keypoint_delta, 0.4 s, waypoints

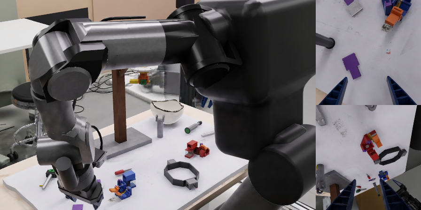R 175 610 1424, -41 76 -50, 44 -32 -84, 38. L -201 717 979, 1 86 51, 93 19 -32, 60. Camera 768, 0 40 92, 100 0 0

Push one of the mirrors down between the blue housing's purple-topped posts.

R500500500498501504502498496 L490514474509476540493483518
